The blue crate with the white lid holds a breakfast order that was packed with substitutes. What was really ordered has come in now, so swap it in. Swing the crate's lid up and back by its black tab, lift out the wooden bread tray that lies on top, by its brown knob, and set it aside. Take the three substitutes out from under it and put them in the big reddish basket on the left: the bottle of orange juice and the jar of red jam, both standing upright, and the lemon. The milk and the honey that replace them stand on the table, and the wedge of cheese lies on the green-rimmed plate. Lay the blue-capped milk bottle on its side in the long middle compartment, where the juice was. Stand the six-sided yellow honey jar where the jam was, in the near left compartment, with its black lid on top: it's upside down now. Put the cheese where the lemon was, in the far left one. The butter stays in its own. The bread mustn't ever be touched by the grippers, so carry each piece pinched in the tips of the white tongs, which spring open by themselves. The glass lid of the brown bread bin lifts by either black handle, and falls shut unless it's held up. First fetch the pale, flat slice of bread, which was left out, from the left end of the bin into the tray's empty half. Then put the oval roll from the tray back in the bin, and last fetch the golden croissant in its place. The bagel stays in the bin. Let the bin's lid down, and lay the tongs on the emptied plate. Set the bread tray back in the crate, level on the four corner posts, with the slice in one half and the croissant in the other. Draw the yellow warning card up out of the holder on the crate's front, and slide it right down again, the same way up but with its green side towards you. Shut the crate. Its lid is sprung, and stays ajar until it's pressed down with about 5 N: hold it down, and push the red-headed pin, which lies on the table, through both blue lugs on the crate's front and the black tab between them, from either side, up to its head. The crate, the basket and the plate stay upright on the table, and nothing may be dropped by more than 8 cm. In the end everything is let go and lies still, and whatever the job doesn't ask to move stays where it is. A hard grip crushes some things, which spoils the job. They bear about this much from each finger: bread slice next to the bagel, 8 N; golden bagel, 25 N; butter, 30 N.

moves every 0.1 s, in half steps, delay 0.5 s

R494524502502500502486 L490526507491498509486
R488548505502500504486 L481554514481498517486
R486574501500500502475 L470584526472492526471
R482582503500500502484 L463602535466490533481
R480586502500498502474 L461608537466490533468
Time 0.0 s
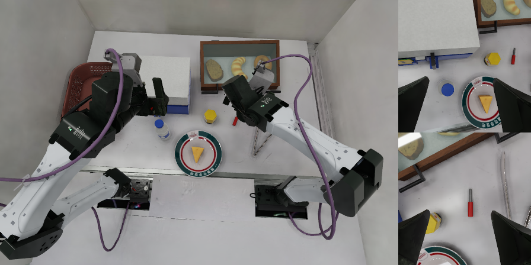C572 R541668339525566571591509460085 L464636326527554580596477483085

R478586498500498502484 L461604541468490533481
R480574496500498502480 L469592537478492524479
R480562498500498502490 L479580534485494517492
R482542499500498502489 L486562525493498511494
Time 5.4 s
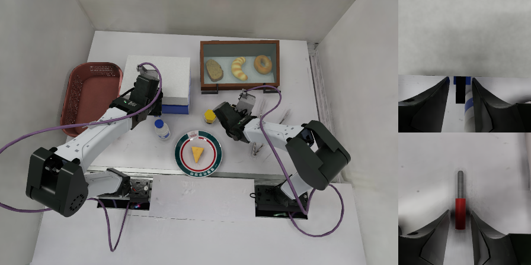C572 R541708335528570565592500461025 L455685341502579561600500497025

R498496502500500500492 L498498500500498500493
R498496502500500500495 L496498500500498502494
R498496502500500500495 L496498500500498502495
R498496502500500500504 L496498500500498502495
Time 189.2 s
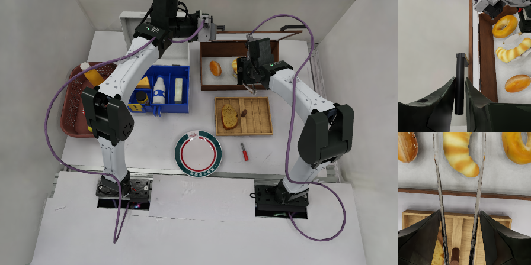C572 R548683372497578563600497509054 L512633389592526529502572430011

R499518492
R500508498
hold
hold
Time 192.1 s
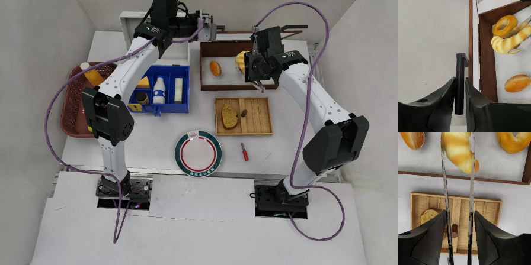C572 R551667362495580560599498511038 L512633389592526529502572430011

R540514375498500496490
R545522376498498496490
R548528388
R548532398496496496490
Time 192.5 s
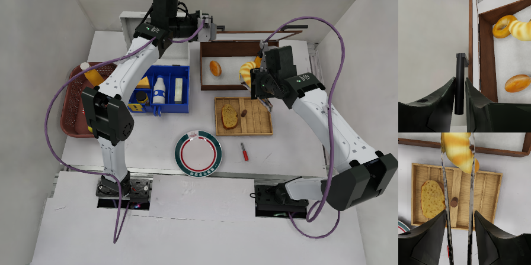C572 R553664342494579560599498513038 L512633389592526529502572430011

R542530421496498496490
R535528437
R525524454496498498490
R517522463494498498490
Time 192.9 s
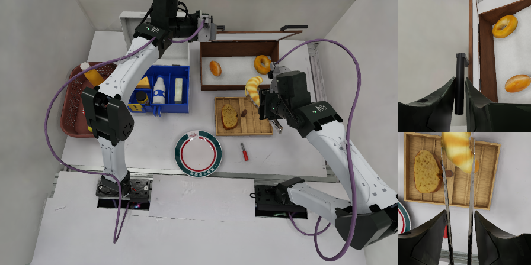C572 R559665324493579561599498513038 L512633389592526529502572430011

R514518471
R510516477496498498490
R507516481
R505516484
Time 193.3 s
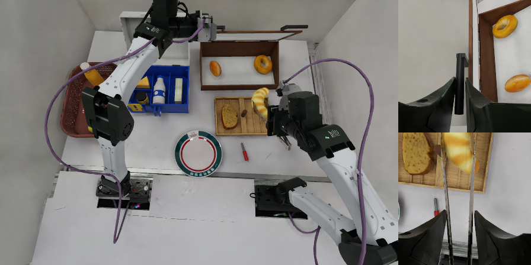C572 R565668314494578562599498513038 L512633389592526529502572430011

R501514486
R501514488
R501514488
R501512488
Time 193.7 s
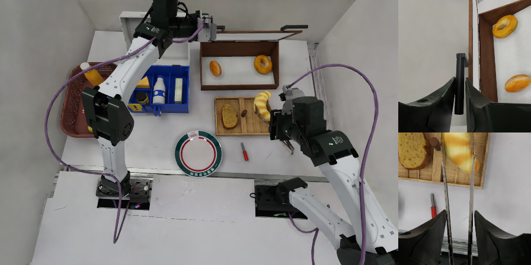C572 R567668312494578562599498513038 L512633389592526529502572430011

R501510490
R502506494
R502504496
R500502498
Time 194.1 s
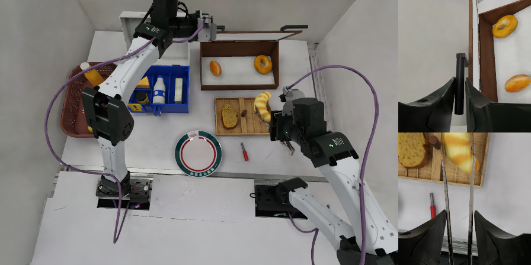C572 R567669312494578562599497514038 L512633389592526529502572430011

hold
hold
hold
R499512508504502502490
